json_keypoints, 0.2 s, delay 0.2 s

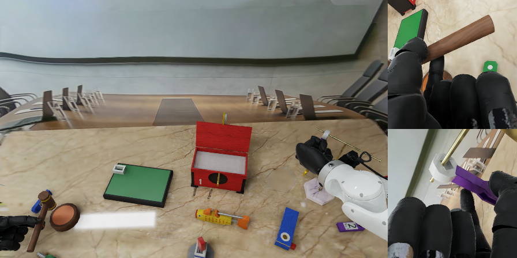R 538 -365 207, 62 -62 -49, -71 -71 -1, 33, tips 4 -125 190, 8 -168 190, -3 -130 114, 11 -124 105, 25 -126 96. L 381 430 129, 35 -94 -1, -1 0 -100, 12, tips -7 143 198, -10 155 184, -25 138 99, -4 131 97, 12 130 94. Camera 33 23 810, 70 -2 -71, -5 -100 -2
{"right": {"points": [464.3, -291.2, 265.3, 557.3, -346.4, 207.0, 519.5, -384.0, 206.6], "thumb": [3.8, -124.8, 189.8], "index": [7.8, -167.8, 190.4], "middle": [-3.4, -130.1, 113.9], "ring": [11.1, -123.6, 105.0], "little": [24.9, -126.4, 96.3]}, "left": {"points": [339.6, 542.8, 129.9, 381.2, 430.4, 113.0, 381.5, 430.3, 145.3], "thumb": [-7.2, 142.9, 198.0], "index": [-10.1, 155.0, 183.6], "middle": [-24.7, 138.2, 98.8], "ring": [-3.8, 130.6, 97.4], "little": [11.7, 129.6, 93.7]}}

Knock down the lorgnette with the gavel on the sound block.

{"right": {"points": [464.3, -291.3, 265.2, 558.3, -345.7, 207.0, 518.5, -385.3, 206.7], "thumb": [4.0, -125.0, 189.8], "index": [7.9, -167.6, 190.3]}, "left": {"points": [339.4, 542.8, 129.8, 381.3, 430.4, 119.2, 381.4, 430.3, 139.2], "thumb": [-7.3, 143.5, 197.8]}}
